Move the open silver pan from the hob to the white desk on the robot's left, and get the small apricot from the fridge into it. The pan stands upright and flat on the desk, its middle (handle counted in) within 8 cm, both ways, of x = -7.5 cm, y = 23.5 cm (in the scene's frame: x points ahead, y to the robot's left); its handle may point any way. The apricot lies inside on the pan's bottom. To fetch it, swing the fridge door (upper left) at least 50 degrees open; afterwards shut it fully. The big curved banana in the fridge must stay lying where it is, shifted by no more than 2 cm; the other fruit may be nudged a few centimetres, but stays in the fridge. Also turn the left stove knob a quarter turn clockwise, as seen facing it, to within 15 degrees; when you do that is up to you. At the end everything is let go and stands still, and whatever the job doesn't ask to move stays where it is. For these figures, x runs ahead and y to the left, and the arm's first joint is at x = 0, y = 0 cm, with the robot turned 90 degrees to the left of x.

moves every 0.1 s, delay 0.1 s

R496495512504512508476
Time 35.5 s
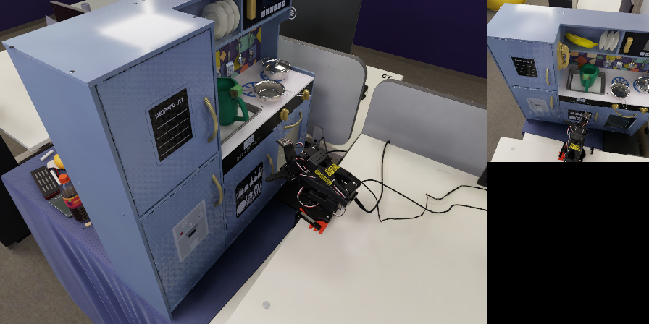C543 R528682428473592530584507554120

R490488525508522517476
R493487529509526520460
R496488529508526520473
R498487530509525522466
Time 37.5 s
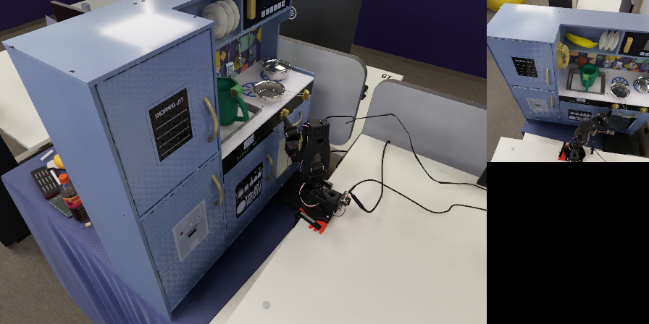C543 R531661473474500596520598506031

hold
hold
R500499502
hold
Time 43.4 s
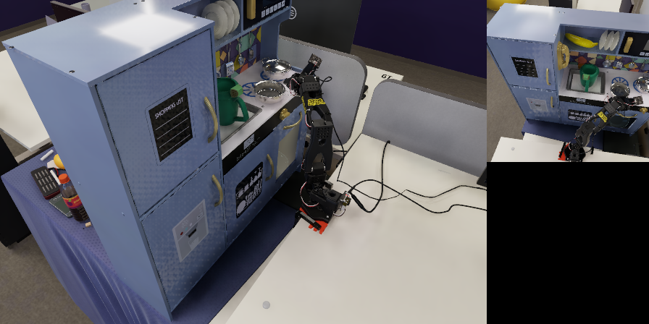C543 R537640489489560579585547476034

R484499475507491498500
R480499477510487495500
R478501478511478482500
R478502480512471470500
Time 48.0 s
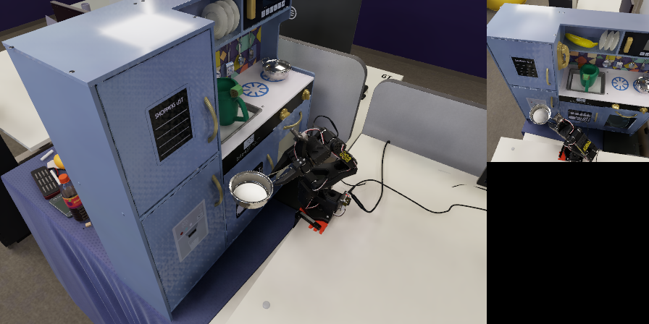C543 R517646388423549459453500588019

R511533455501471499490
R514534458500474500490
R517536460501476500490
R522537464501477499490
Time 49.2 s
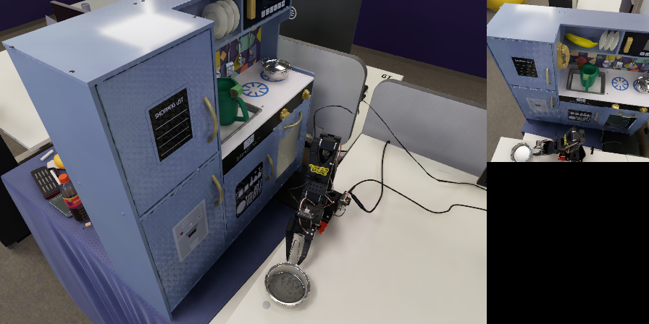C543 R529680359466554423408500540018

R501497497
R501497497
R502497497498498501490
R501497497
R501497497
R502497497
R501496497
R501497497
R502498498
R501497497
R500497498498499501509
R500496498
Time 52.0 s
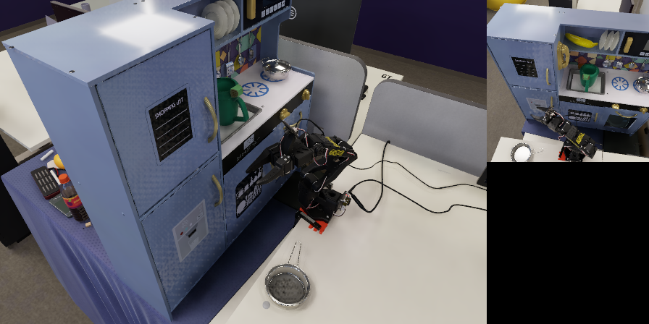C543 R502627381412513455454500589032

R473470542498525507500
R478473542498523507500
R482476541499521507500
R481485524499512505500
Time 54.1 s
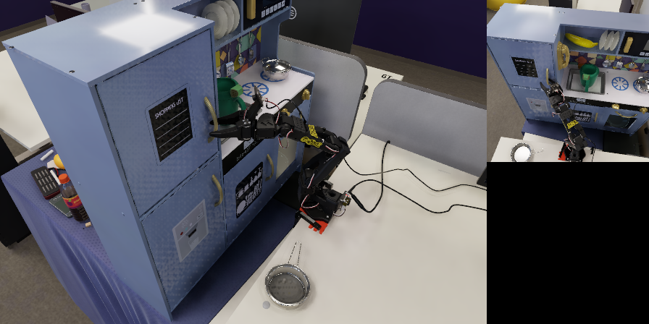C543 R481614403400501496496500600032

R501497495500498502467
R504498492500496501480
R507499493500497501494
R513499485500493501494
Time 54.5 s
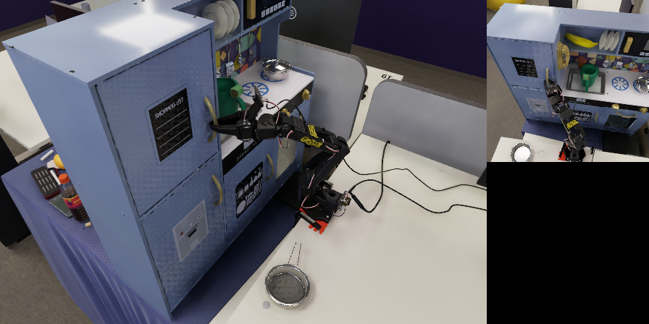C543 R481613401400500494494500600006

R518500480500490500494
R521500475500487500494
R523499471500485500494
R522499469500484500494
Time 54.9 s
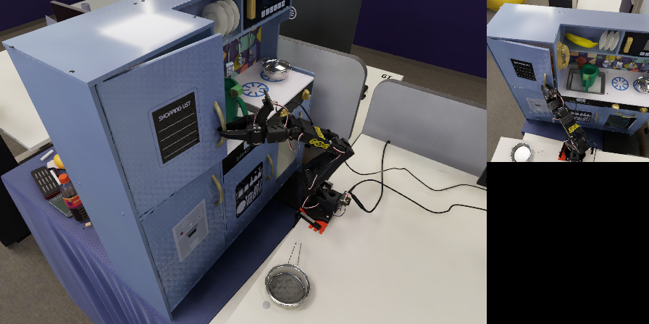C543 R487613394402500482482499598006

R520499470499484501494
R511500483499491500514
R504500496500498500513
R514500505500500500511
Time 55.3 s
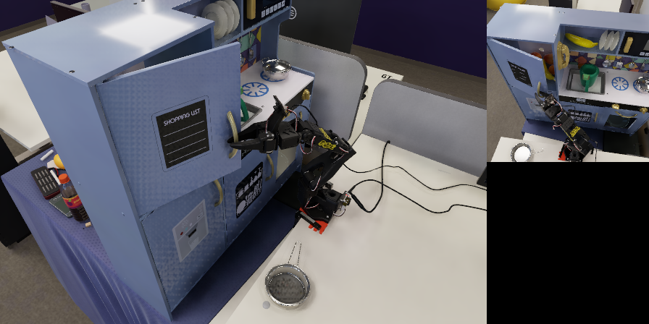C543 R492613385406500467467500594011

R527500509
R532498510
R532499510
R512502527499513501491
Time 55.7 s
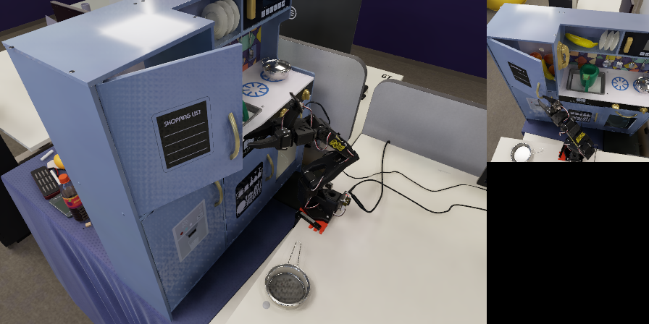C543 R502613389406501467467500594017

R491504544499527501491
R482507538500524500485
R481505525500515501490
R468507498500500500500
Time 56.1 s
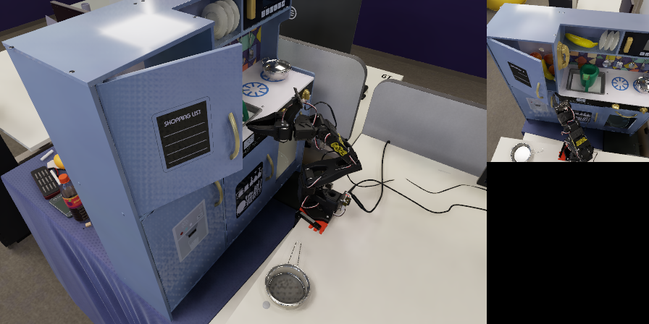C543 R500614403400499495495500600001

R456508475500489499500
R468512464500484497500
R485510461500483498500
R511508456500479500500
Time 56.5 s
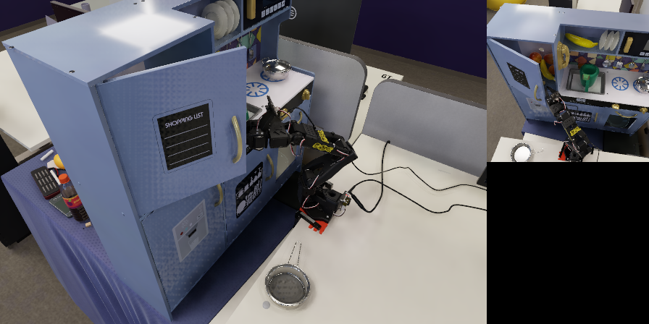C543 R487618395401500484484500599000

R531507456500476500500
R532507449499473501500
R526510442500471500500
R513512438499474501500
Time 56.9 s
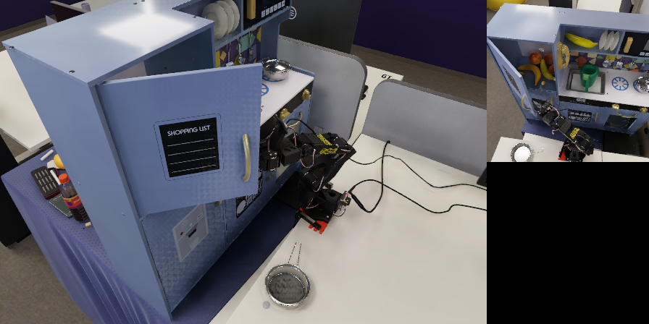C543 R496621374414500450450500586000

R501514436498479503500
R487519442498486502500
R479519449497492503500
R473518462496497504500
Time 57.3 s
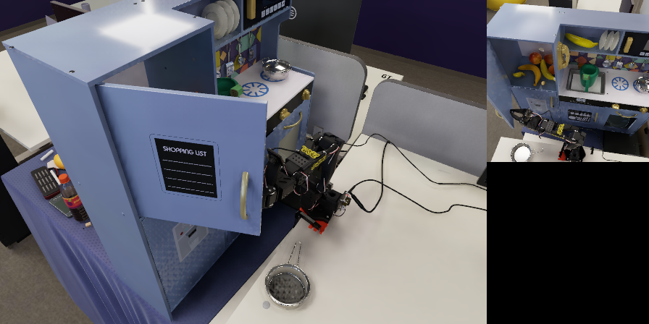C543 R494627350429493430430500571000

R472517472496500503500
R474514480497501503500
R476512485497502503500
R478510489498502502500
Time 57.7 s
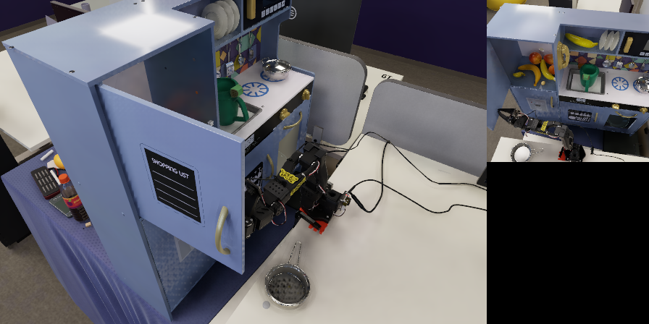C543 R484633338431486429429500570000

R477509492498503502500
R480505496499503501500
R484502498500503500500
R488500498
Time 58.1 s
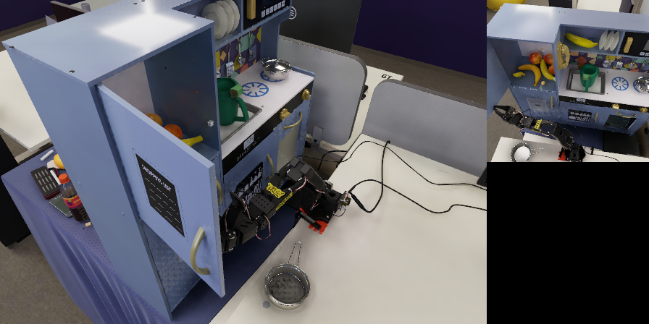C543 R475635335429482432431500572000

R492501497
R494502497
R494501497
R496501499
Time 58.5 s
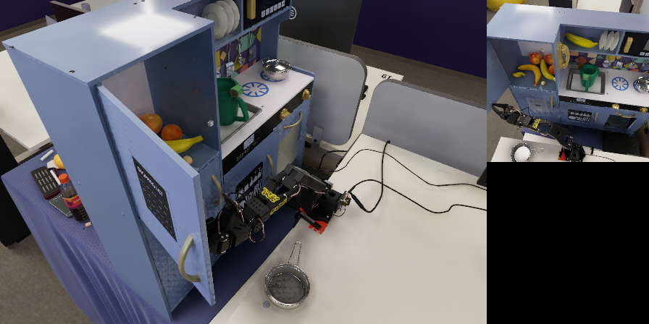C543 R472635333428482433432500573000

hold
hold
hold
hold
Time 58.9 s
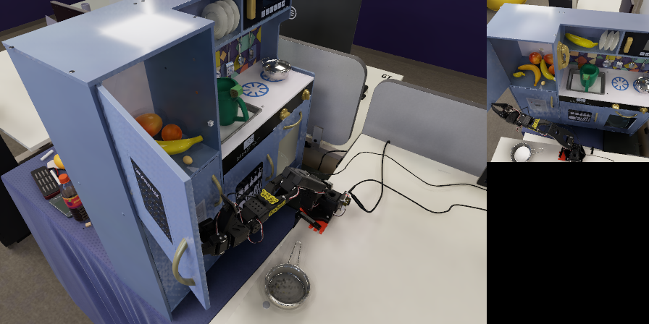C543 R472635333428482433432500573000

R504498513488499482514
R508494526474498465507
R511487531469500463506
R513484529468502464500
R514490529469503463500
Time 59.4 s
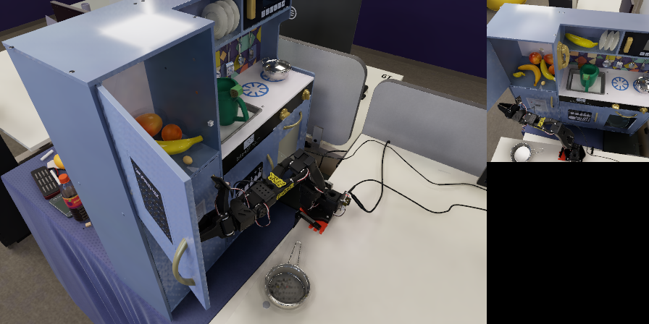C543 R474635343423497436446558561007

R514489529468505463500
R515489528468507464507
R516489527468508465507
R514490527468511467508
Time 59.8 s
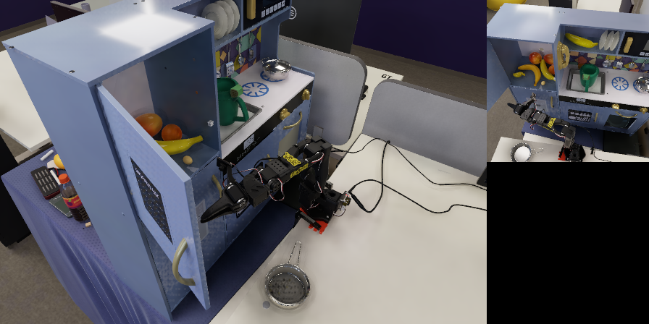C543 R480632355420514441498597525011

R511491528468513468505
R506494529470516471506
R502495530471519474500
R496497532472521477506
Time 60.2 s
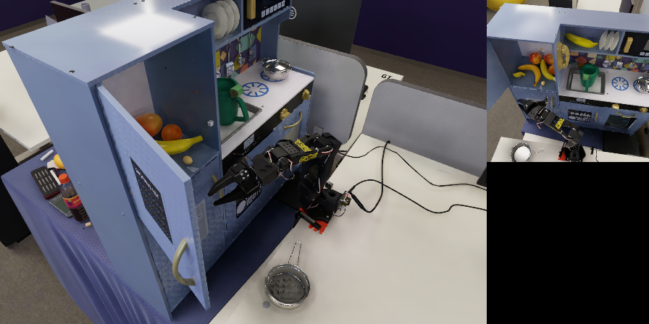C543 R483631367418530451546585475018

R492497532473523480500
R489500534474525482505
R487502536475526485500
R488504537476527486505
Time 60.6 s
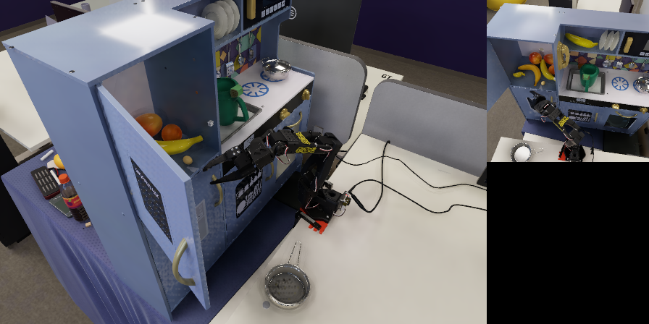C543 R479630382413537468548549428024

R489506537476527486500
R491506538475528488505
R494506539474529489500
R497503522486517494500
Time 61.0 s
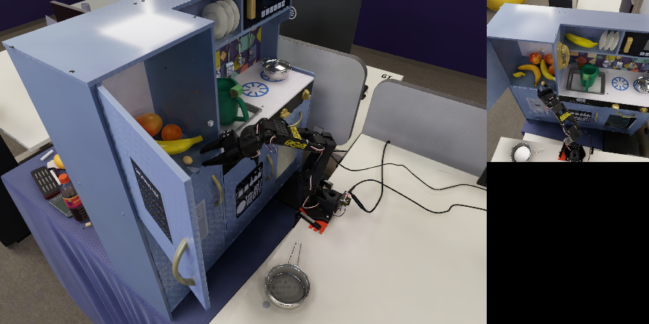C543 R475633399413547489517508402029

R499501504497503499500
hold
hold
hold
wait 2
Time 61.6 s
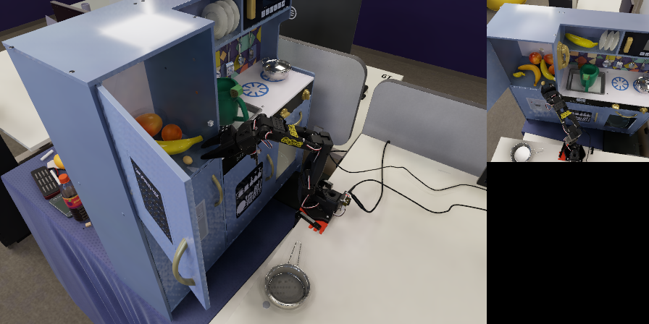C543 R474633403413549494508501400030

hold
R490504499
R481510498
R479513498
R481511499
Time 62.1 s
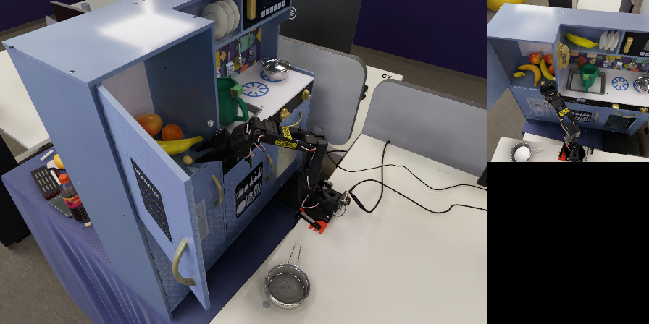C543 R470636402414550494508500400030

R484509499
R487507499
R493503501500500501485
R497501502500501501485
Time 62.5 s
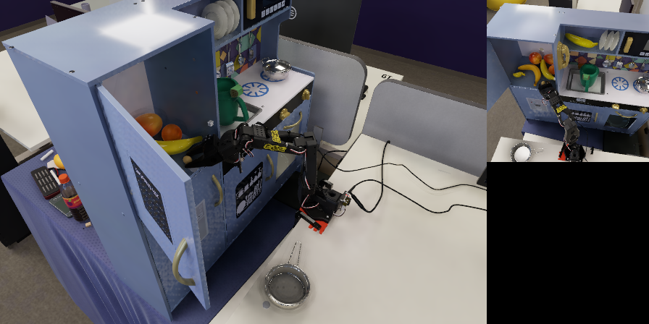C543 R464639402414550494508500400028

R499500503500501500474
R499500505500501500478
R508490504500501500478
R517479503500501500478
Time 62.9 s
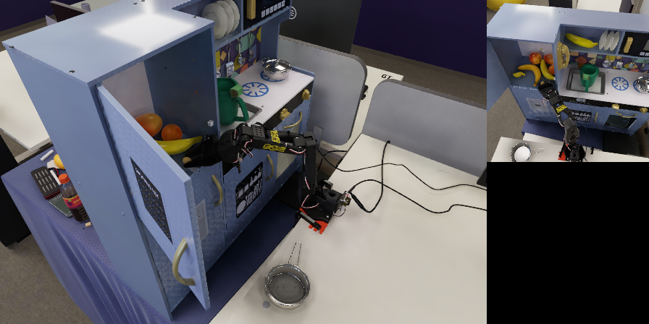C543 R464639402414550494507500400022

R512485502
R503492502
R501498502
R501499502
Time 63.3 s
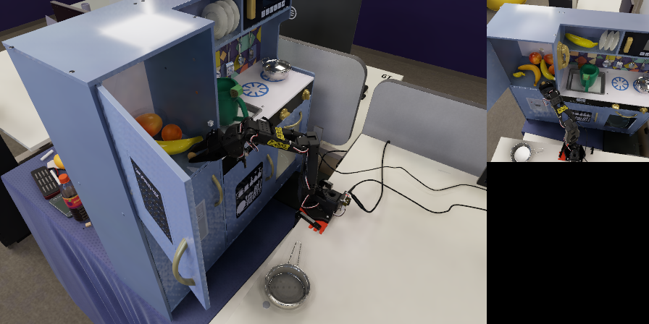C543 R467636403414551494507500400022

R500499502
hold
R500499502
R500499502
R501499502
R501499502
R500499502
R500500502
R500499502
hold
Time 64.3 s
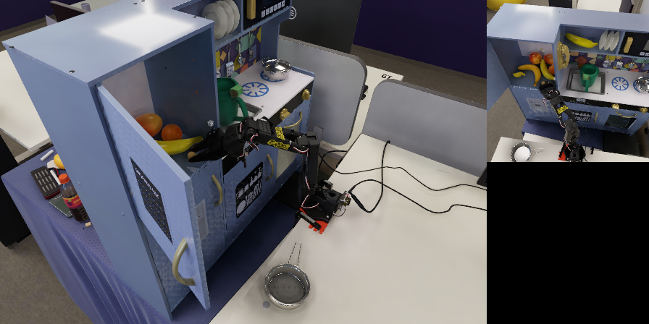C543 R467635403414551494507500400022

R501500502
R501500502
R500500502
R524495497501498500490
R548490491501495499490
R547495477507485498490
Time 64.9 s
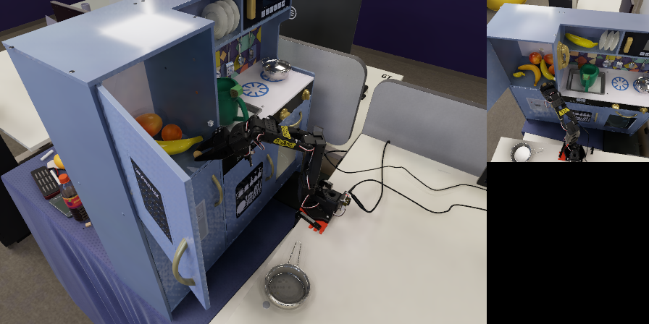C543 R473634403414551494507500400022

R537507465514475495490
R531519459521467493490
R528524454524462494490
R531527456525460494490
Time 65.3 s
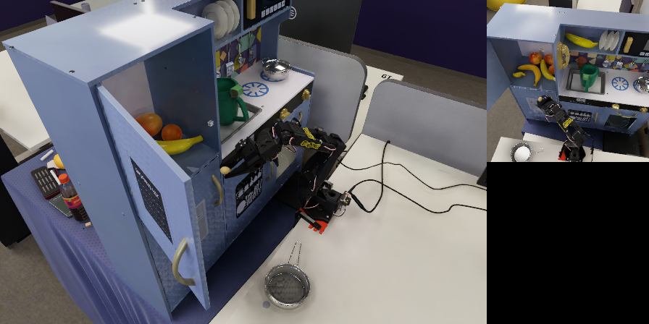C543 R489638388425561475545519413022

R534527460525458496490
R532528462525456499490
R529529463525455501490
R526531463525454503490
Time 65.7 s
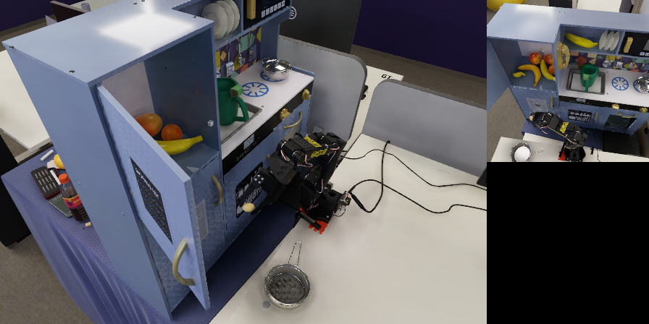C543 R502649370449576460586541469022

R523534462525453503490
R525535463524452504490
R527533464522450505490
R531532465520449505490
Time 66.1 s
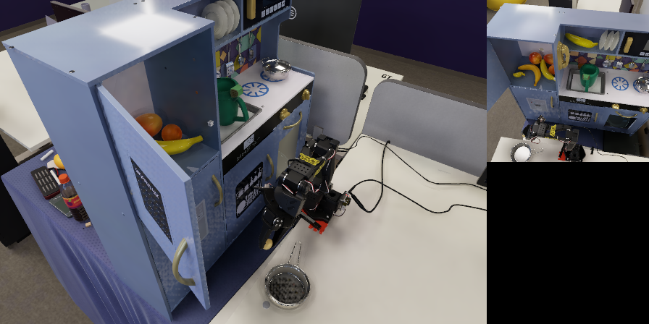C543 R513663355474589464577542548022

R534533467519449505490
R520520481511471502490
R506506496503493500490
hold
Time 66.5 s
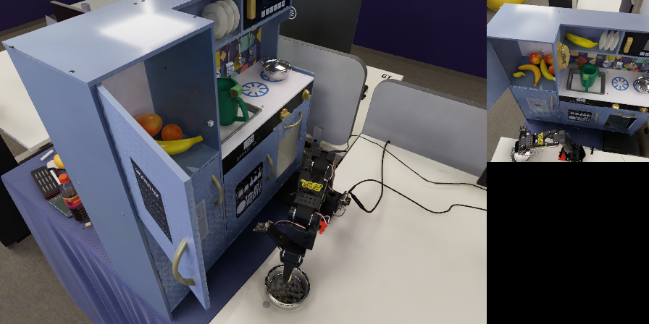C543 R523673344487595471538531587022

hold
hold
R500515500
R500531500
R500530501
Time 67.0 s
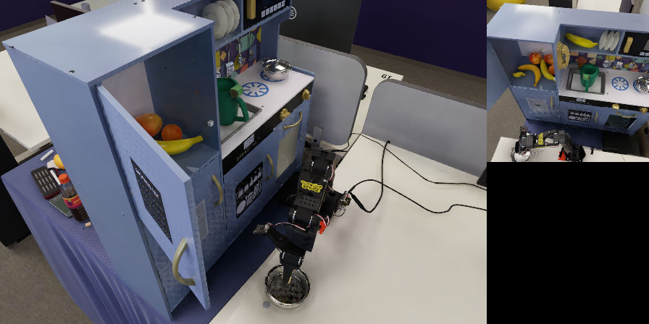C543 R523676344486594470537533587022

R501524502
R501512500
R501505501
hold
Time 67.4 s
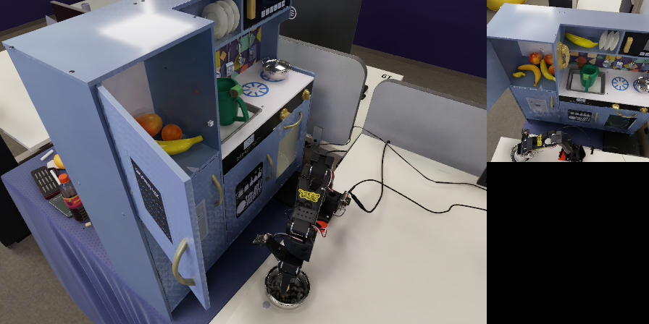C543 R523684344487595471537532587022

hold
R501501500500499500505
R501501501
R501502502501499500514
R501501502500499500511
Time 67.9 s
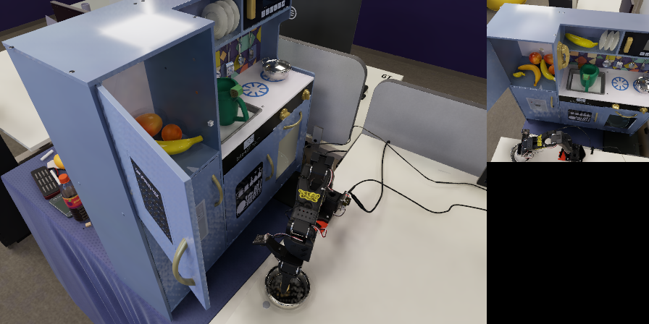C543 R523685344487595471537532587023

R504484508497500501507
R507468515494500502500
R502462511488501505500
R498465508486502506500
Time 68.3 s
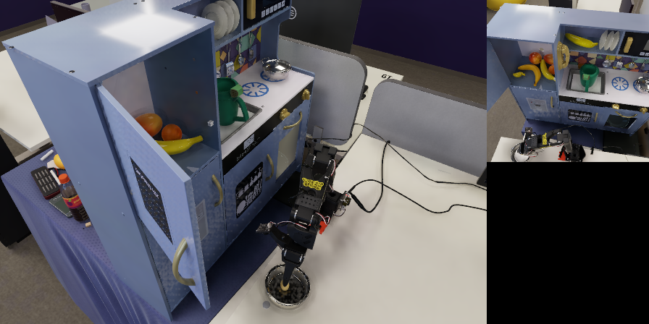C543 R524677348484593466536537586032

R488472502480505509511
R478477497474508512511
R472479497473510513515
R472479498473510514510
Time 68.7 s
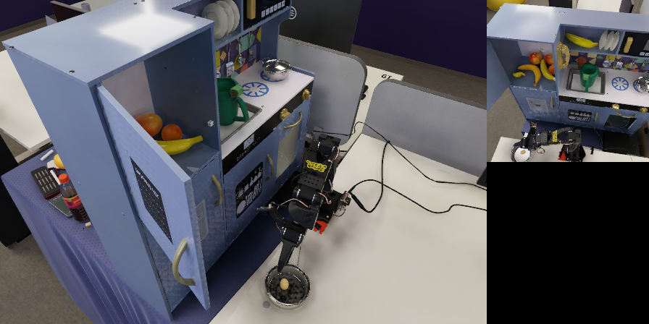C543 R519666348469574441533567566042

R469479499474511514514
R467479499476511515510
R460480498479512515514
R455483497482512513510
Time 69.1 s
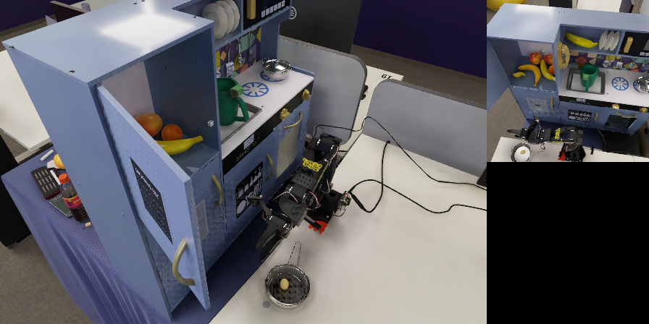C543 R505655346445535424520594529059

R448479497484513513513
R445478499486513513509
R447480501487512512511
R450483501489510511508
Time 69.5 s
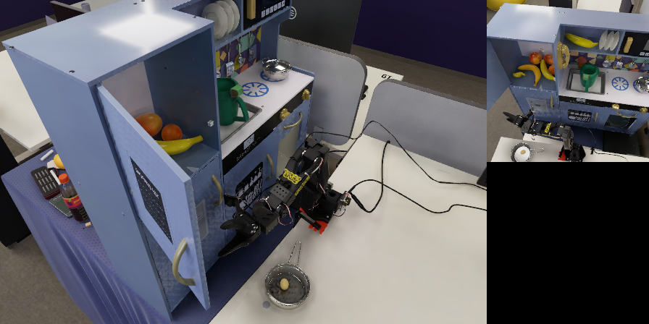C543 R484646345428506431504600504073

R462490494493506508505
R473497487496502504500
R477501483498500502500
R476500484498500502500
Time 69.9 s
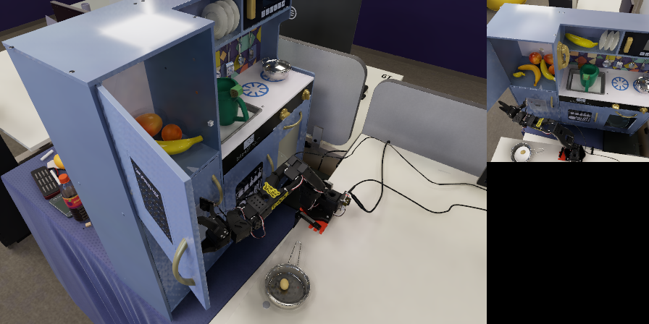C543 R469642341424491436493600494079

R486501492
R494500498
R498500501
R498501502
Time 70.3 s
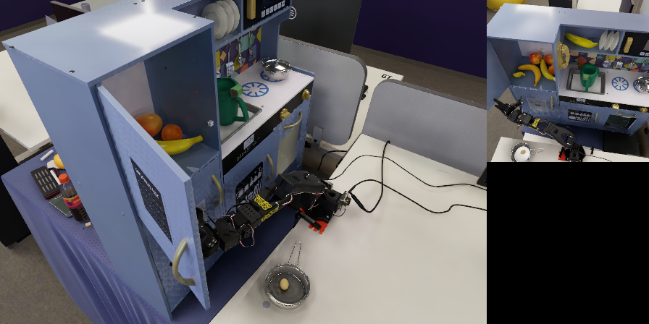C543 R465642337424488436491599493079

R498500502
R499500502
R499500502
R498500502
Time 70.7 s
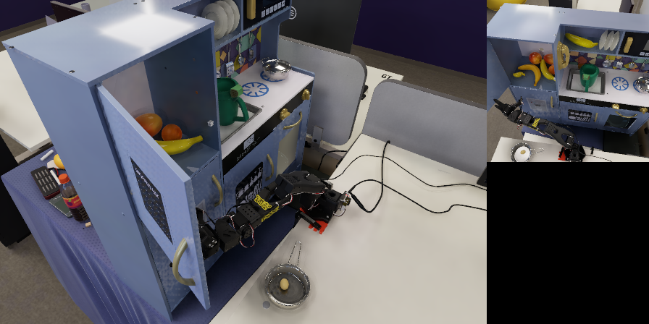C543 R465643337424490436492599494079

R498499502
R499499502
R499498502
R498499502
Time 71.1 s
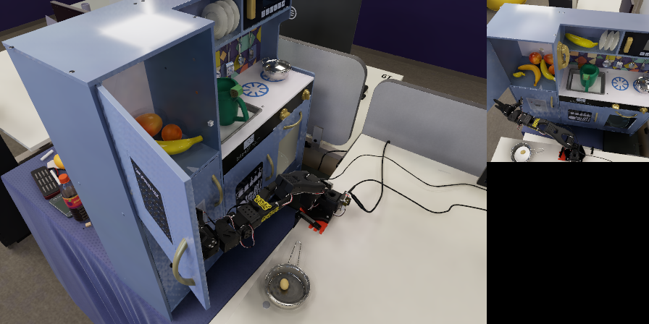C543 R465643337424490436492599494079

R498500502
R498499502
R499498502
R499500502
R498500502
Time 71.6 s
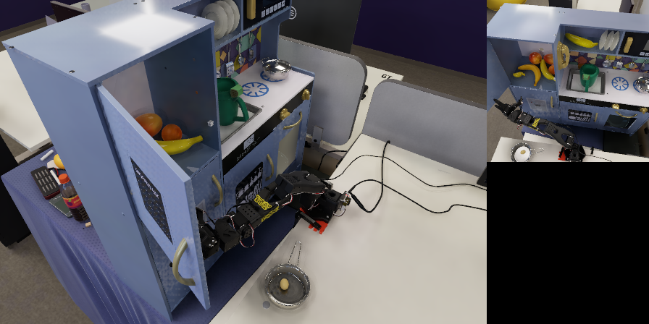C543 R465643337424490436492599494079

R499491503498501502500
R501480504496501505500
R502478505495501505500
R502473505494500506500
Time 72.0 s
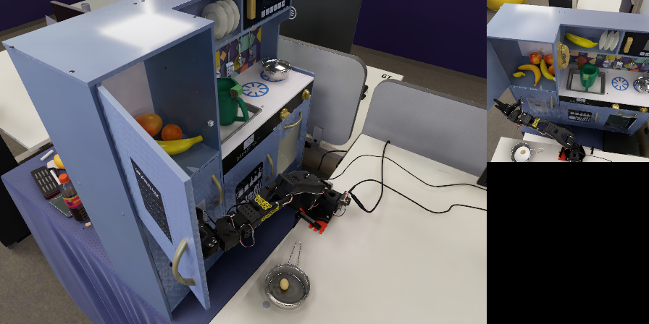C543 R465641337424487436490599492079

R502475505495501506500
R502476505495501506500
R504480507496501504500
R507481509497501503500
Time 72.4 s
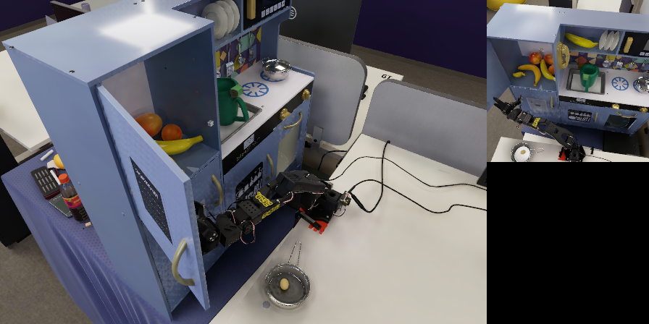C543 R466637337425484436487599490079

R510482514497501503500
R512483517496501504500
R512482519496502505500
R511483519496502505500
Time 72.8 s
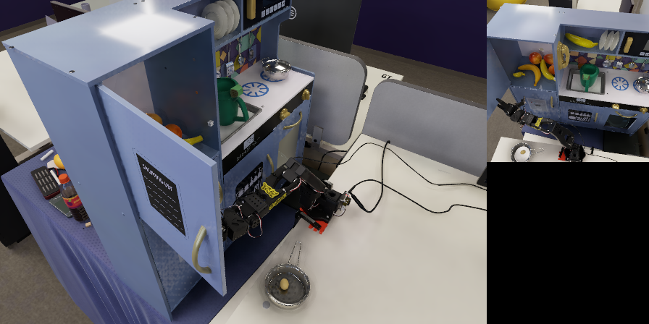C543 R470637341424486436489599491079

R510483520496503505500
R509483522496503505500
R508483523495504505500
R507484523496504505500
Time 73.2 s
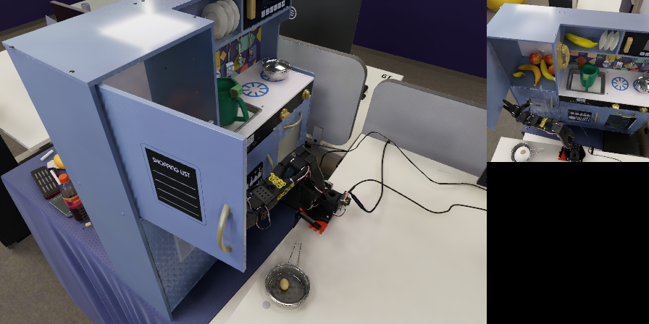C543 R474637347423486438488599491079

R505484523496505505500
R504484524496505505500
R503485525496506505500
R502484525496506505500
